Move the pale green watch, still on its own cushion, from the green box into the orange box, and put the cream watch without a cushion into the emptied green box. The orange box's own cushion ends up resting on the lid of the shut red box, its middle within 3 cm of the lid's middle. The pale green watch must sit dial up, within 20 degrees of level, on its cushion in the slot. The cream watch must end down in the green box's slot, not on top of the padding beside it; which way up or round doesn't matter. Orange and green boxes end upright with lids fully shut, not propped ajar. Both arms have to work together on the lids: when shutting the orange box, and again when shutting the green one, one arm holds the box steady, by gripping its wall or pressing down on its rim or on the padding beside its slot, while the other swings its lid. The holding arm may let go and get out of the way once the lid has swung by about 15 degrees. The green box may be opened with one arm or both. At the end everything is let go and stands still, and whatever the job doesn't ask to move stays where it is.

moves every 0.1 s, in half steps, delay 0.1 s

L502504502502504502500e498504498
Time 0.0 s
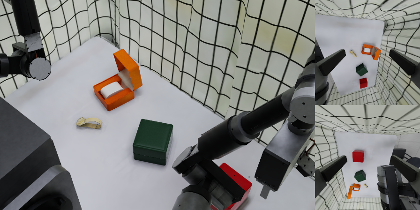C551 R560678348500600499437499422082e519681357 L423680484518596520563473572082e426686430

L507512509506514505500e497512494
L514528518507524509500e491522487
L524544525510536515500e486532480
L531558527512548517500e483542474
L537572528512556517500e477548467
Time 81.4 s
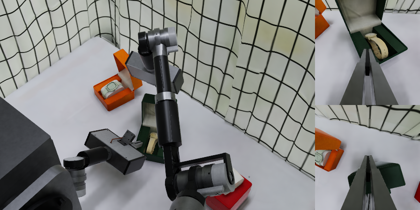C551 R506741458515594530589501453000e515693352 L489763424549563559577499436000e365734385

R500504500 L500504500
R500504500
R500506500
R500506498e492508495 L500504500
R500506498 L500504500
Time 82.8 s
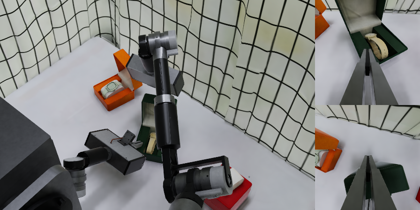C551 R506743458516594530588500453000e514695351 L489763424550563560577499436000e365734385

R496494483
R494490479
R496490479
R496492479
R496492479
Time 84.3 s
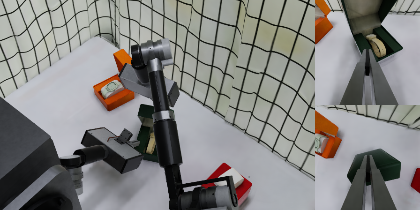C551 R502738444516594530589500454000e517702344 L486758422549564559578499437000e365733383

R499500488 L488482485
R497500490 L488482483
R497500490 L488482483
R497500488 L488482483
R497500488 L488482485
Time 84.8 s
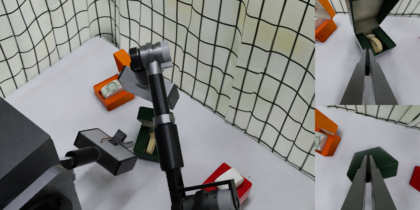C551 R502738441516594530589500454000e518704343 L483753418549564559578499437000e363733380

R499500494 L493490491
R497502488
R496504481
R496504483
R496504483e515506490
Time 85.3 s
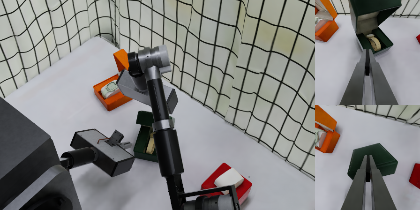C551 R500738438516594530589500454000e519706341 L482752416549564559578499437000e362733379

R496504483e517506490
R500506484
R497504488
R497504490
R499504490
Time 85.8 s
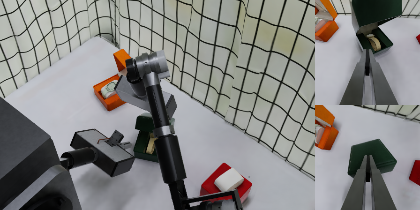C551 R500739434516594530589500454000e521708338 L482752416549564559578499437000e362733379

R499506490
R497506492
R497504492
R499502492e513500495
R499502494e514498497
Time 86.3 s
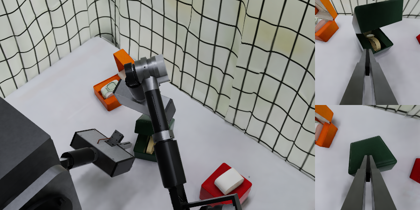C551 R499741431515594530589500454000e521709337 L482752416549564559578499437000e362733379

R500502496
R500502496
R500504496
R498504496
R498502496
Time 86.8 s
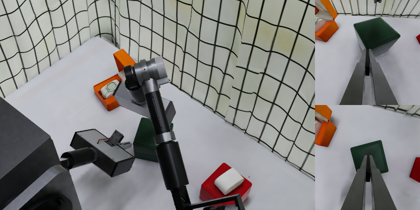C551 R499741431516594530589500454000e523709336 L482752416549564559578499437000e362733379

R498502496
R498502496
R500502496
R500504496
R498504496
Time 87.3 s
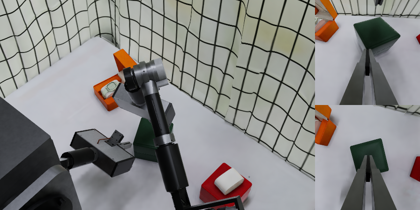C551 R499742430516594530589500454000e523710335 L482752416549564559578499437000e362733379

R498502496e512498497
R498502496e514496497
R502502496
hold
hold
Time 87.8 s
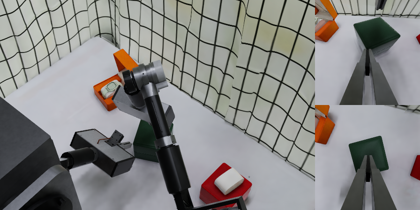C551 R499743428516594530589500454000e523710334 L482752416549564559578499437000e362733379

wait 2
R502496500502498500500e494504495
R510486503504496500500e479516488
R526478503506496503500e462526480
R547478495506496503500e449534471
R569486479e439538466
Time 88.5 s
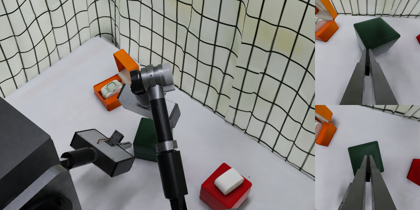C551 R505738429515593534590502457000e518714331 L482752416549564559578499437000e362733379

R580500464498504502500e437534463
R583516452496506502500e445528466
R570522449494506501500e457522469
R542518464494504501500e472512481
R513508487e489504493
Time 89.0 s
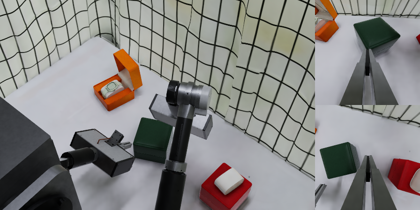C551 R524741418516594530589500454000e506721324 L482752416549564559578499437000e362733379

hold
hold
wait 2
L500482518502498502500e510500505
L494436560504494504500e533496513
L484388597504490504500e554494524
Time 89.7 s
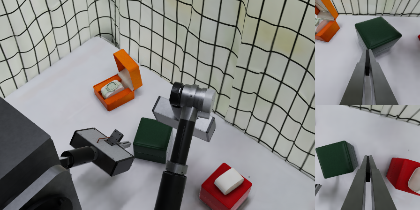C551 R524741418515594530589500454000e505721323 L481747421546565560578502438000e366732380

L472362612502490504500e567488531
L463364603502492504500e569486531
L462386576500494502500e560484526
L473430543e537490516
L490472517e513496507
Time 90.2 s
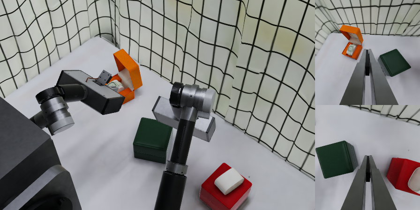C551 R524741418515594530589500454000e505721323 L472716445540565564582506443000e379730386

L500496502
hold
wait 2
L502504516498498502500e507498507
L514516560497494506500e530490523
L525528609493488511500e554480544
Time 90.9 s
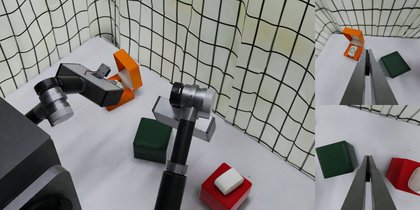C551 R524741418515594530589500454000e505721323 L473718450537568564583507445000e385727390

L529536642486484515500e576468560
L530536654481484512500e585456569
L529538648475486509500e585446569
L531534626471490505500e582440567
L532528594472494501500e568440557
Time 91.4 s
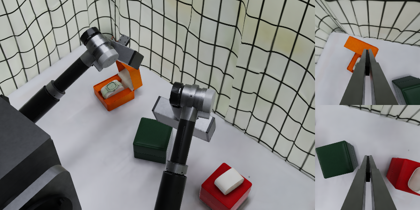C551 R524741418515594530589500454000e505721323 L481730487521583552588506454000e403718404

L530520561476498498500e552450544
L519510530484500498500e532468525
L507502511e513486509
L504498502
hold
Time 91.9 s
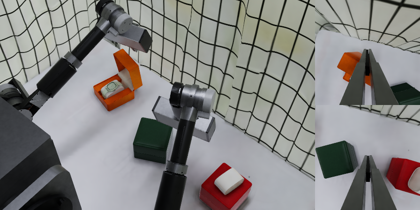C551 R524741418515594530589500454000e504721323 L485733496521589541589500454000e412709412

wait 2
R497502506502500498500e498502498
R490506521504500496500e496502500
R482510540509498493500e494500501
R470516559513494491500e492500501
R458520572515492490500e490500501
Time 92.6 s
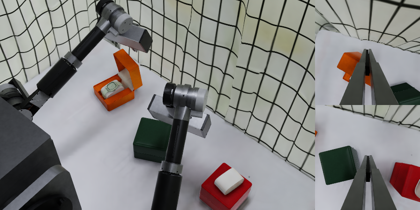C551 R521743426519591537590499456000e503722323 L485733496521589541589500454000e412709412

R447522581519492488500e488500503
R435524586524490486500e488500501
R423526586524486486500e488500503
R411528585523484488500e487498505
R403526580527482491500e487500505
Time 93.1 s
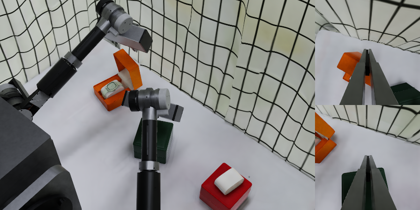C551 R502749451524577559594497466000e500722323 L485733496521589541589500454000e412709412

R398526570527480493500e488500501
R397528560523480494500e488498503
R398526550523480496500e489498505
R404524536520480498500e492500503
R415524525516482500500e492500501
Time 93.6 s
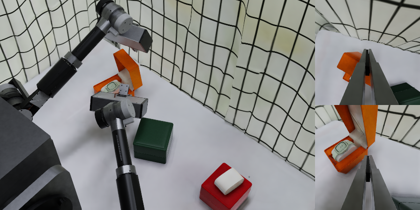C551 R474756466513560579599500484000e497721324 L485733496521589541589500454000e412709412

R430518517512486499500e494498503
R449514511508490499500e496498502
R471508505506492501500e498500500
R490504501e500502498
hold
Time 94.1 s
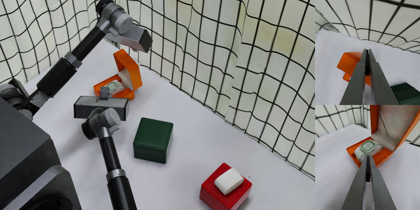C551 R463758470506553585600500493000e496721325 L485733496521589541589500454000e412709412

hold
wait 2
R502508500
R502518500
R500512500
R500510500 Le507496487
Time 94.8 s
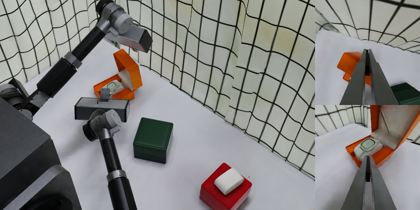C551 R463761470506553585600501493000e496721324 L485733496521589541589500454000e413709412

R500514500 Le508496485
R500512500
R500508500 L500504500
R500504500 L502510500
R500504500 L504512498
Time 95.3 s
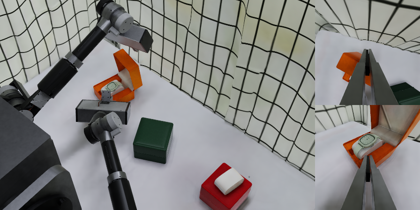C551 R463763470506553585600501493000e496722324 L486733496522588541589500454000e413709411

R500504500 L502508500
R500504500 L500508500
R500504500 L500508500
R500504498 L500508500
R500504498 L500508500e504498484
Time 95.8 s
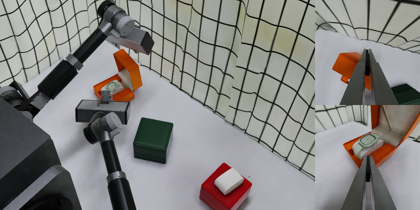C551 R463763470506552585600500493000e495721324 L486735496522588541589500454000e413709410

L498508500e504498484
R498504500 L500508498
L500504500
L500504500
L500504500
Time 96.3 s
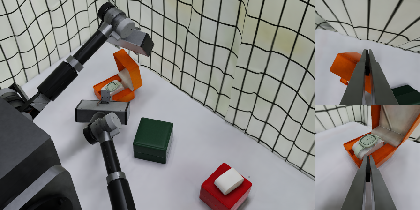C551 R463763470506552585600500493000e495721324 L486736496522588541589500454000e413709409

R500504500 L498504500
R500504500 L500506500
R500504498 L500506500
R500504498 L500504500
R500506498 L500504500
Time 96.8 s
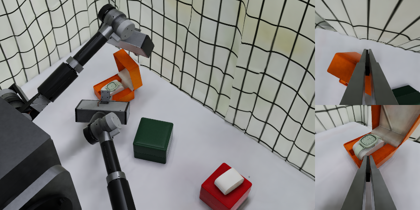C551 R463763470506552585600500493000e495721324 L486738496522588541589500454000e413710409

R500506498 L498506500
R500506500 L500506500
R500506500 L500506500
R500504498
R500504498
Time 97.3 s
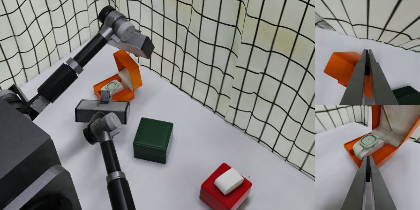C551 R463763471505551586600500494000e495721324 L486739495522588541589500454000e412710408

R500504498
R502504498
R500504498
R500506498
R500506498
R500504498
R500504498
R500504498
R500504498
R500504498
R500504498
R500504498
R500506498 L494500497
R500506498 L493500493
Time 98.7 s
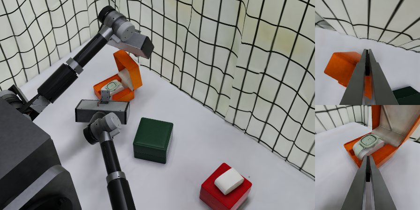C551 R463763471505551586600500494000e495721324 L486739496522588541589500454000e412710408

R500504498 L487498491
R502504498 L481496486
R500504498 L481496486
R500504498 L483496488
R500504498 L483496488
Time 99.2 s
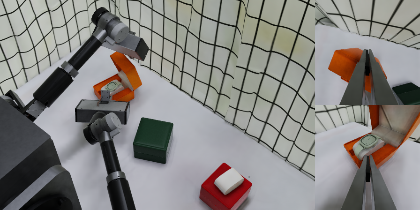C551 R463763471505551586600500494000e495721324 L481738493522588541589499454000e410712405

R500506498 L481496486
R500504498 L483498486
R500504498 L483500488
R500494498 L489500493
R502482496 L496500496e489508505
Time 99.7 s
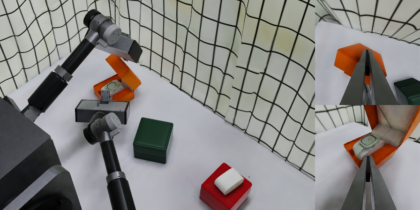C551 R462763470506552585600500493000e495722324 L477738490522588541589500454000e408714402

R501480492 L498500498e489508507
R499480488 L496500500
R498484482
R498486480 L498500498
R498486478 L496500498
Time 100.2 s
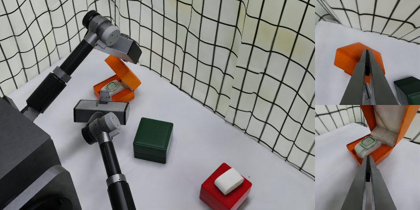C551 R462759466506553585600500493000e496723321 L477737489522588541588500453000e407715402

R498486478 L496500498
R499488476
R499486476 L498500498
R500486478
R498486478 L498502498
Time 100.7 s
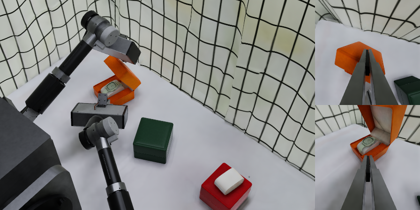C551 R462755460506553585600500493000e497726317 L476737488522588541589499454000e406715402

R499488486 L489502491
R499492494 L479502486
R500496498 L485502490
R500494496 L487504491
R500492496 L481506486
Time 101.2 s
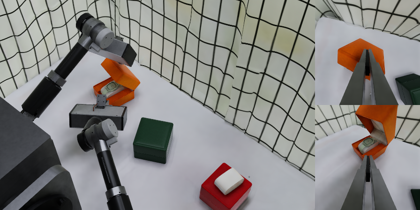C551 R462753457506553585600500493000e498727315 L472738486522588541589499454000e404717399

R500494498 L485506488
R500496496 L485508488e480514496
R500494496 L481510488e477516494
R498494498 L487508493
R498494498 L489508491
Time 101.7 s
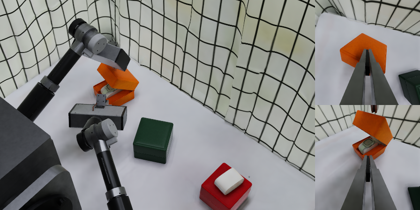C551 R462751456506553585600500493000e498727314 L468740483522588541589500454000e400720397

R500494496 L485510490
R500494498 L485512488
L493506493
R500496498 L498494498500500500540
R500496496 L500486500500500500540
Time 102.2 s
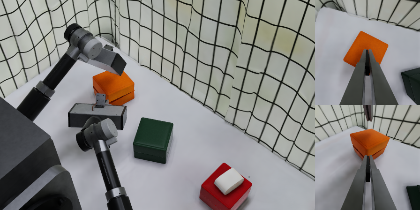C551 R462750456506553585600500493000e498727314 L465742481522589541589500454022e398721395

R500496498 L500486500500500500540
R500496498 L500488500502500500540
R500496498500500500540 L500488500500500500524
R500496498500500500540 L502488500500500500506
R500496498500500500540 L502490502
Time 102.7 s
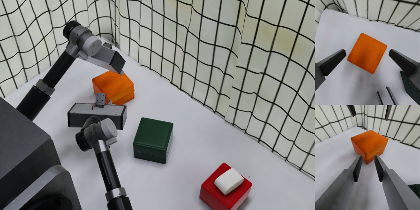C551 R462749455506553585600500493040e498727314 L465739481521589541589500454081e399721395

R500496500500500500540 L500492500
R498498500500500500524 L500492500
R500498498500500500506 L502492500e497502512
L500494500e497502512
R500498500 L500494502
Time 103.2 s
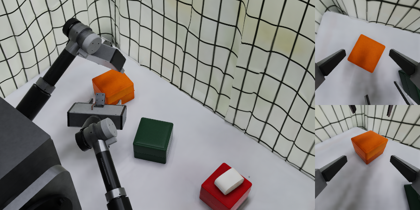C551 R462748455506553585600501493082e498727314 L465737481521589541589500454081e400720396

L500494500
R500498500 L500494500
R500498498 L500494500
R500498498 L500494500
R500498500 L502494500
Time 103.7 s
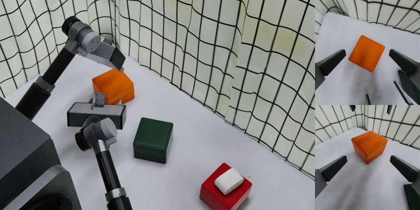C551 R462748455506553585600500493082e498727314 L465735481521589541589500454081e400720397

R498498500 L502496500
R500496498 L500496500
L500494500
L500494500
R500498500 L500496500
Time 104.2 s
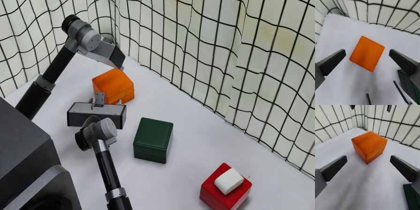C551 R462747454506553585600500493082e498727314 L465734481521589541589500454081e400720398

R498498498 L500496500
hold
hold
hold
hold
